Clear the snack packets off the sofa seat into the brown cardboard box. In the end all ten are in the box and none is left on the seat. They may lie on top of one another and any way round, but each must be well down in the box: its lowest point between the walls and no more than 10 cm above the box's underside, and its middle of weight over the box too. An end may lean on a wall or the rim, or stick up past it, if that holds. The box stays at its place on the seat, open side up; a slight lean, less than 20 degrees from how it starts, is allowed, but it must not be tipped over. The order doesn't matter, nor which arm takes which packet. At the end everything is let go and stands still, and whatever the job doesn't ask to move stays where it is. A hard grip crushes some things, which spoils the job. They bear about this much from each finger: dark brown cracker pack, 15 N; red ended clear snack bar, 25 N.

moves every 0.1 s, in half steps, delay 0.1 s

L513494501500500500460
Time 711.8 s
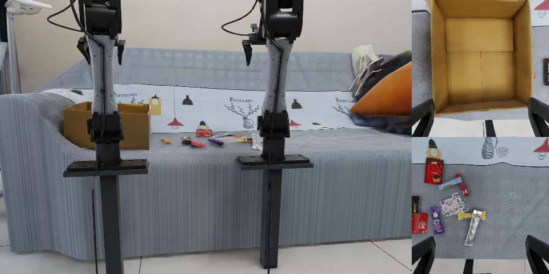C510 R551483527498589546599494515098 L414484510494589544599499515098

L526486499500500500460
L549494500498498499469
L568500496498494499490
L578514492496490499495
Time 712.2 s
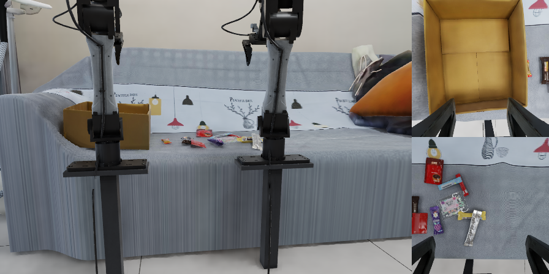C510 R551483527498589546599494515098 L419484511495590544599500511053

L576526487494486498500
L560524485496482499500
L555524491499478497500
L558526495501478498500
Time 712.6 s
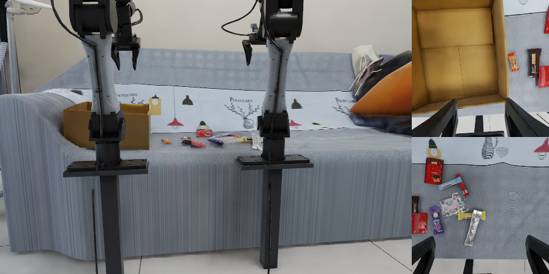C510 R551483527498589546599494515098 L433489510496592539600500510050

L563528497503480499500
L565530499503480499500
L562530501503478499500
L561534504501476498500
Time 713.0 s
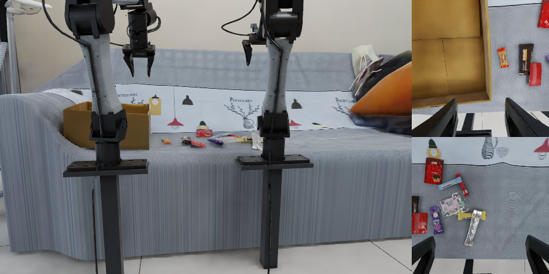C510 R551483527498589546599494515098 L446495509495593536599500512050

L562542507496476499500
L563548510496478499500
L564548508496478499500
L564548506496480499500
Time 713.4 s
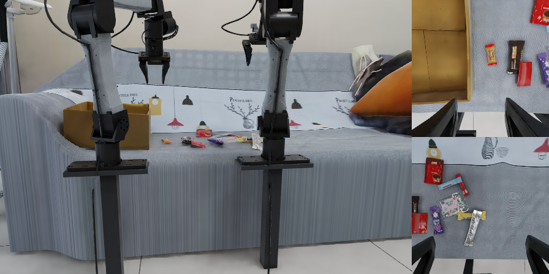C510 R551483527498589546599494515098 L458502509495594533599500516050

L565548508496480499500
L564550508496480500500
L564552506496482500500
L564552506496482500500
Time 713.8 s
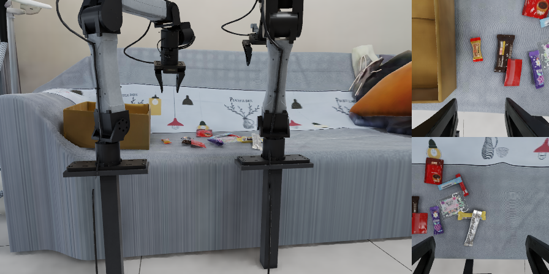C510 R551483527498589546599494515098 L470509510494595529598500520050

L562552505496482500500
L564554506496482500500
L566552507496484499500
L567548509496484499500
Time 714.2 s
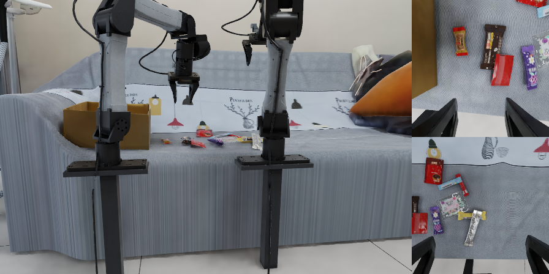C510 R551483527498589546599494515098 L481519510493597525597501524050

L569546510497484497500
L573544511498486495500
L574544509498486495500
L574546508496488494500
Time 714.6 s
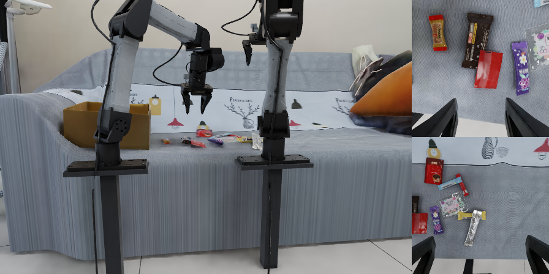C510 R551483527498589546599494515098 L491528511491597522596502528050

L574550508496488494500
L568548507496488494500
L550534504498490495500
L541528505497492497500
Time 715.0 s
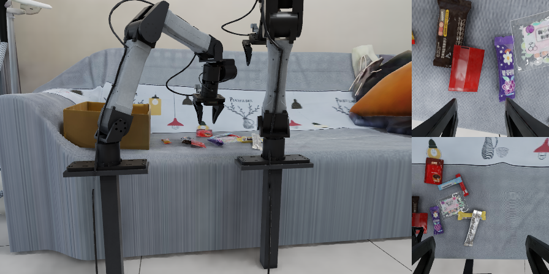C510 R551483527498589546599494515098 L501537512492598520595502531050

L535526505497492497500
L535528505497494497500
L528528500496494499500
L524522499
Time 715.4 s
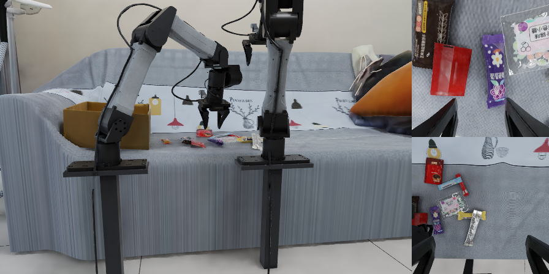C510 R551483527498589546599494515098 L506541513492598519594501533050

L522516500
L520516499
L519516501
L520516499
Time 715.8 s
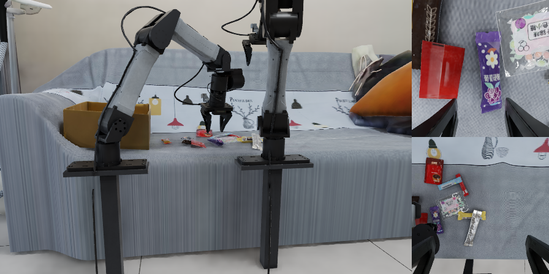C510 R551483527498589546599494515098 L508544514493598519594501533050

L518516498
L514510497
L510506497
L508504497
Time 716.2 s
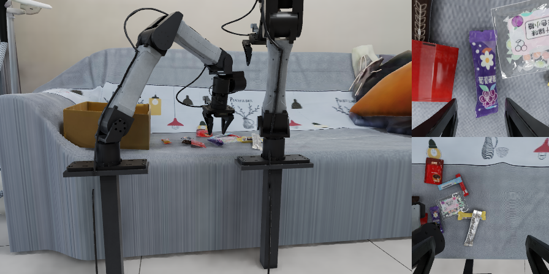C510 R551483527498589546599494515098 L509546514493598519594500533050

L508502497
L508502497
L506502496
L503504493
L497504490
